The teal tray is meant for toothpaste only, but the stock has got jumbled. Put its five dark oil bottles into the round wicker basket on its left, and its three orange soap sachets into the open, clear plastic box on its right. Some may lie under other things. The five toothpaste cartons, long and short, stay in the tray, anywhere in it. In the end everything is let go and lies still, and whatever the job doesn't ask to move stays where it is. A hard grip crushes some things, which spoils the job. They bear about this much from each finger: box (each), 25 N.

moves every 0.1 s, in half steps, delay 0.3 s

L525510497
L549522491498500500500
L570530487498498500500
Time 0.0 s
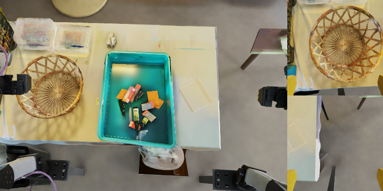C572 R607703318500589546600501498093 L389702329505589545600498494093

L574522486502492500500
L570514487506488501500
L565514490506484501500
L565518492504482499500
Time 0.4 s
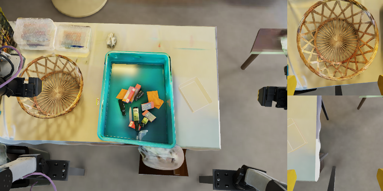C572 R607703318500589546600501498093 L398707327507592539599497489093

L565520492502480498500
L565522492502480498500
L564524494502480500500
L566530494500482500493
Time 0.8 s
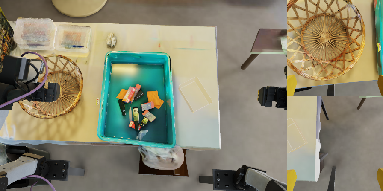C572 R607703318500589546600501498093 L412712324506593537599498489093

L567534499498482502493
L567536499496482501489
L569536499496482501492
L570534495496482501488
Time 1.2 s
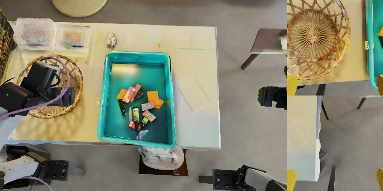C572 R607703318500589546600501498093 L424716321505593536600498491089

L570534495498482502492
L572530495498482500488
L574526498498482500492
L575522500500484498488
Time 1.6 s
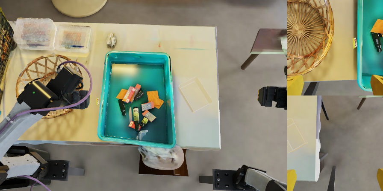C572 R607703318500589546600501498093 L437723319503595531600499494074

L579518501500486498492
L580518499500486498489
L580518499500486498492
L578522496500486498488
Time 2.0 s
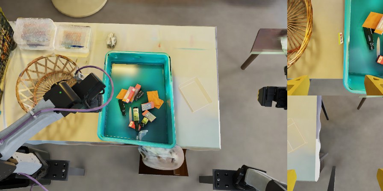C572 R607703318500589546600501498093 L449730317500596526600501498059

L578522496500486498492
L578524495500488500489
L580524495498488500492
L578528495498490500491
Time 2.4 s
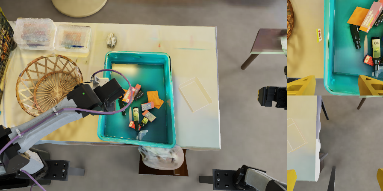C572 R607703318500589546600501498093 L461735315499597524600501501045

L575532492498490500495
L571540491498490502500
L569544491496492501500
L548532495498492500500
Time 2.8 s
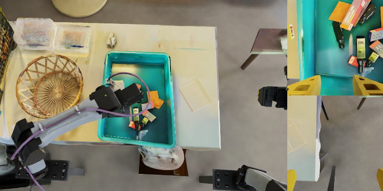C572 R607703318500589546600501498093 L475741314498598522600501503032

L537534497498494500500
L531530498498494500500
L535536497
L529530495
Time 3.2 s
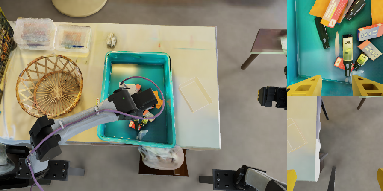C572 R607703318500589546600501498093 L484748314497598521600502506031

L523528496
L517522497
L516522499
L513526498
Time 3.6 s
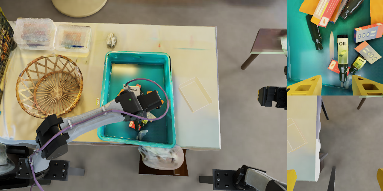C572 R607703318500589546600501498093 L487753314496598520600502506031

L509528496
L507530495
L505530493
L501530492
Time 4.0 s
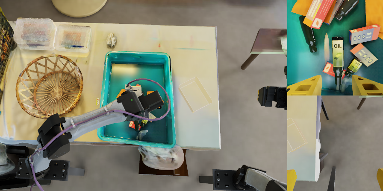C572 R607703318500589546600501498093 L490755315498598521600500507031

L500526492495498505500
L496524489495498505500
L494522489495498505500
L494522489495498507500
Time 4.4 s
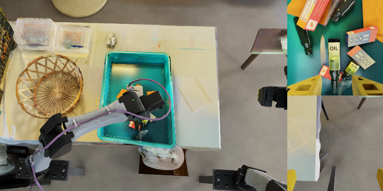C572 R607703318500589546600501498093 L491756315499598522600499507031

L492520488495498507500
L492518488495498507500
L494516489497498506500
L494510491
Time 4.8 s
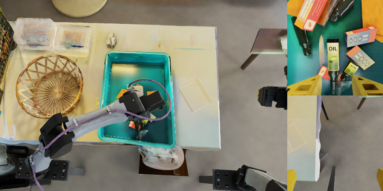C572 R607703318500589546600501498093 L491757315500598522600499507031

L495506493
L496504497
hold
hold
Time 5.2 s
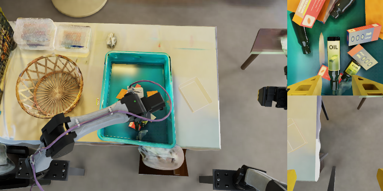C572 R607703318500589546600501498093 L491759314498598520600500508031

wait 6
L496506501
L496512501
L498512502
L501510506
L502508509
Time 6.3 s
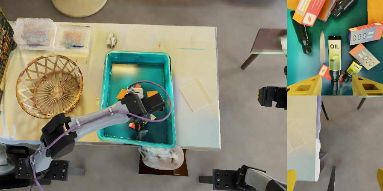C572 R607703318500589546600501498093 L491760314497598520600501508031

L502510513
L504510513503500494500
L508508512503500493500
L510504510503500493500
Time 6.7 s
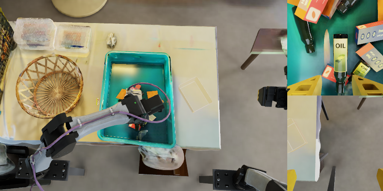C572 R607703318500589546600501498093 L489763313495598519600504508031

L512506512503502493500
L512506512503502493500
L510508512503502494500
L508510512503500494500
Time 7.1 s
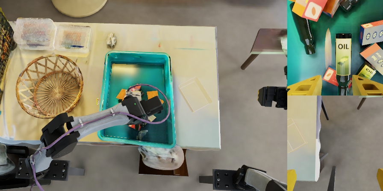C572 R607703318500589546600501498093 L488765312494598519600504508031

L510512514503502494500
L508512514
L510512514
L509512516
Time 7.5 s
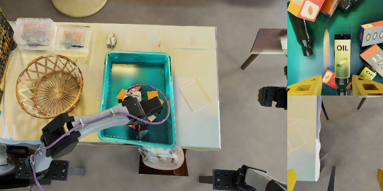C572 R607703318500589546600501498093 L488767312495598519600504508031

L509512516
L507512516
L507514518
L507512518
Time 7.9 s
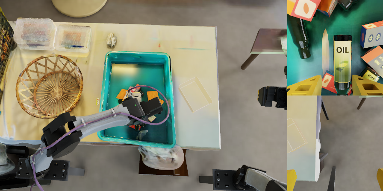C572 R607703318500589546600501498093 L488769313495598519600503508031

L507512518
L506514520
L505512519
L507514518
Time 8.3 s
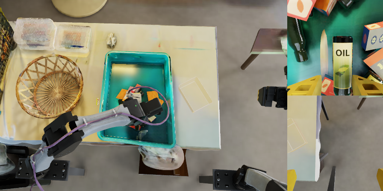C572 R607703318500589546600501498093 L489772313495598519600503508031

L508516514
L510516512
L508510512
L508502512
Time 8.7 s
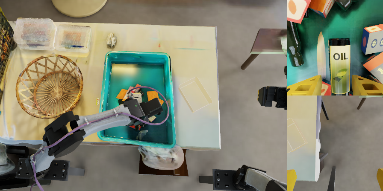C572 R607703318500589546600501498093 L489774313496598519600503508031

L508496512503504494500
L508496512503504494500
L508496512503504494500
L508494512503504494500
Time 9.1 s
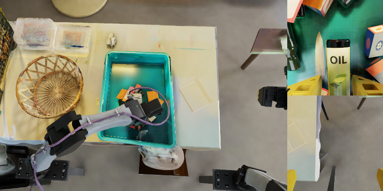C572 R607703318500589546600501498093 L489776313495598519600504508031

L508494512
L506492509
L505492507
L503494505
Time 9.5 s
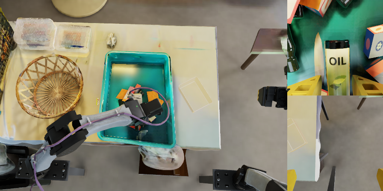C572 R607703318500589546600501498093 L489776314495598519600503507031

L504494503
L502494500
L500494500
L500494500
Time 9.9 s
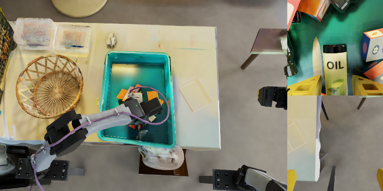C572 R607703318500589546600501498093 L490776315497598520600502506031

L500494500
L500494500
L500494500
L500494500
L500494500
L502494500
L502494500
L502494500
L502494500
L502494500
L502494500
L502494500500500500495
L502496500500500500495
L502496500500500500494
L502496500500500500494
L502496500500500500494
L502498502500500500494
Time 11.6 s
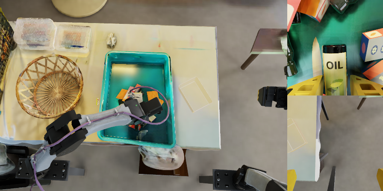C572 R607703318500589546600501498093 L490776315497598520600502506026

L502496500500500500495
L502496500500500500495
L502468502500500500507
L500440502
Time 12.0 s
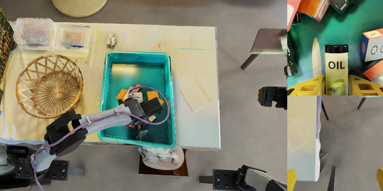C572 R607703318500589546600501498093 L490776315497598520600502506024

L478406506
L456386508500504502500
L429396511499506506500
L416416515497510507500
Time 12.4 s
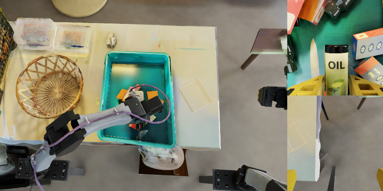C572 R607703318500589546600501498093 L491771316499598521600500506024

L410448513496512511500
L404472510493514513500
L399490505493516515500
L401494508493518513500
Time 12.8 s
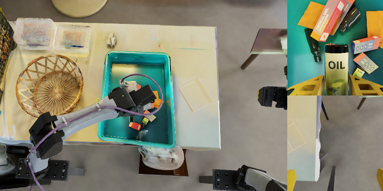C572 R607703318500589546600501498093 L485752320504597524600495506024

L406492511496520511500
L410490511496520509500
L412492512497520507500
L412496512497522507500
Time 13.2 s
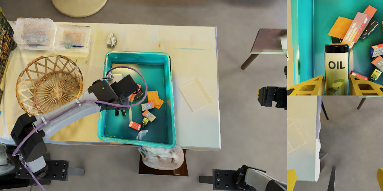C572 R607703318500589546600501498093 L470746324502597525600497502024

L412500514497522507500
L416504515497522506500
L417508517497524506500
L420510515495524505500
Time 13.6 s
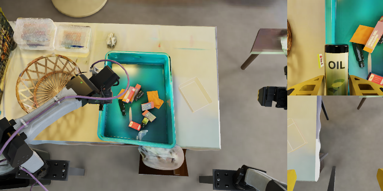C572 R607703318500589546600501498093 L456741328502597526600498497024

L423512518497524504500
L425514520498524502500
L425518520500524502500
L428518527502524500500
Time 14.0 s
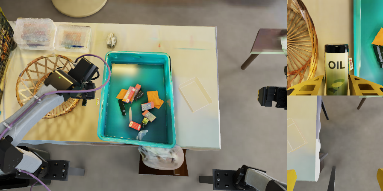C572 R607703318500589546600501498093 L441738332502597526600500491024

L432524528502524498500
L435528530503524496500
L441544532505524497500
L447556531505524497500
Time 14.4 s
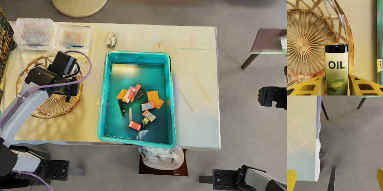C572 R607703318500589546600501498093 L424739336501597525599503486024

L462574527505524497500
L474584528507522495500
L491594525507520495500
L502600523507516495500
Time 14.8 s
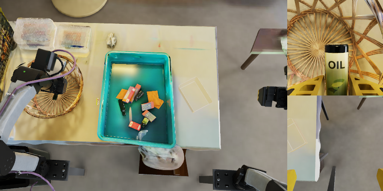C572 R607703318500589546600501498093 L413744338502597524598503481024

L510578524507512495500
L512578523505508497500
L510576520505506497500
L510580514501506496500
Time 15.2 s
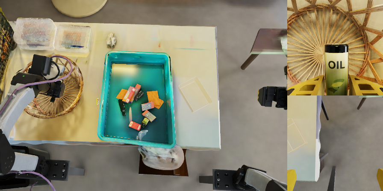C572 R607703318500589546600501498093 L409754339504597525597503475024

L508572510
L508564510
L508558510
L507558505
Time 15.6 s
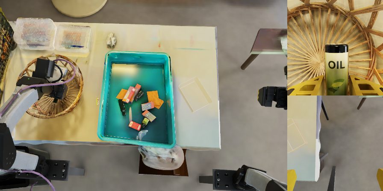C572 R607703318500589546600501498093 L409762340504596527596503474024

L506556501
L506554499
L504554499
L504556499
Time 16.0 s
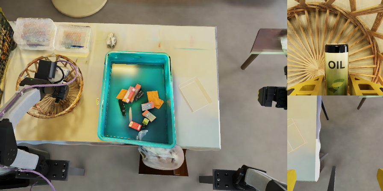C572 R607703318500589546600501498093 L410766341505596528596503473024

L505552497
L507546497496502497514
L507538495496502497512
L505538495496502497507
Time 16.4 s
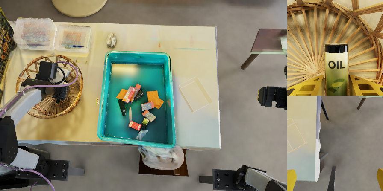C572 R607703318500589546600501498093 L410769342505596529596503473024

L505538493494502497500
L506538491494502497500
L505532493494502497500
L505518497
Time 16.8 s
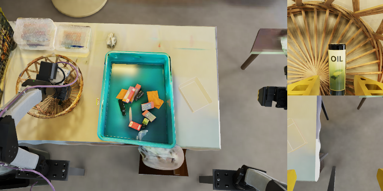C572 R607703318500589546600501498093 L410769342505595530596503473036

L504506503
hold
hold
L499502496
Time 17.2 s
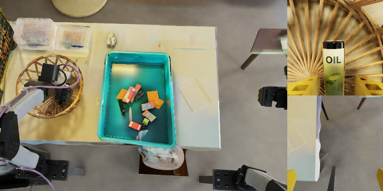C572 R607703318500589546600501498093 L410774341506596527596502473036

L499502496
L499502496
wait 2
L498470498
L498438498
L500394498
L506352501502502500500
L523336494502502500500
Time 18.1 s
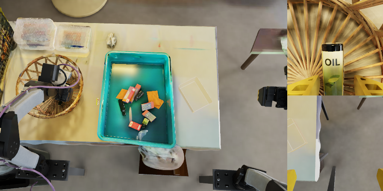C572 R607703318500589546600501498093 L410774341507596527596501472036

L539346475495504503500
L554386451489504504500
L561418438485502505500
L559442436486498508500
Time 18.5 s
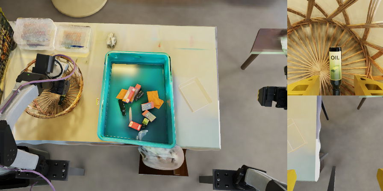C572 R607703318500589546600501498093 L412756345508595530596501471036

L559448444490494508500
L562454451495494507500
L563462457495492507500
L563470459495492507500
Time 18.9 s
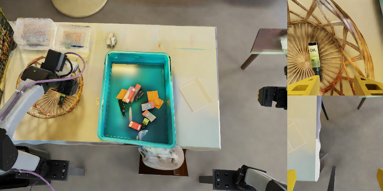C572 R607703318500589546600501498093 L425746339509597523593500464036

L564478461494492509500
L564486461492492509500
L564488461492492509500
L562486463494492509500
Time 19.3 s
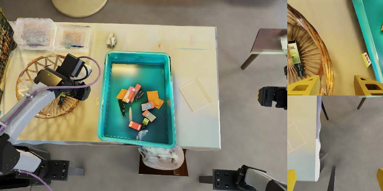C572 R607703318500589546600501498093 L438743332510597521592499461036

L564486463494492509500
L564486463494494509500
L562490463494494511500
L560492463494494511500
